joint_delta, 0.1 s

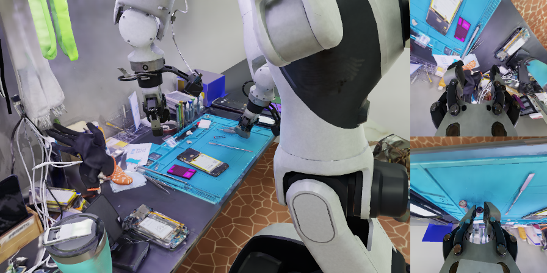R joints -153 96 119 -132 -61 -17 49, 224 -103 20, 31 -2 -95, 4 100 -1, 16. L joints 110 69 -95 -122 72 -28 25, 305 261 194, -8 -4 -100, -57 82 1, 55. Camera -136 791 549, 44 -75 -49, -87 -50 0

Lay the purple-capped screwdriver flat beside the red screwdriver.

R490494500503495497503484 L500500500500500500500501
